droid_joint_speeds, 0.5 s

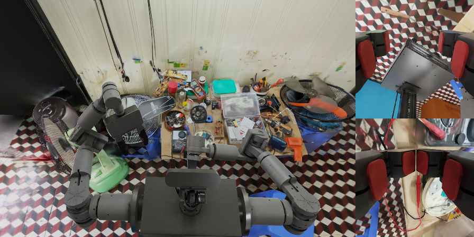R joints -23 110 13 -78 38 104 -5, 408 -23 17, 42 0 -91, 91 0 42, 3. L joints -158 -76 135 -91 -77 126 -101, 377 304 173, -16 -10 -98, 51 -86 0, 106. Camera -133 34 1333, 52 2 -85, 3 -100 -1

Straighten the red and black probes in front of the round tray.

[0.01, -0.01, 0.01, -0.01, 0.01, 0.01, 0.00, 0.96, 0.00, 0.00, 0.00, 0.00, 0.00, 0.00, 0.00, 0.00]
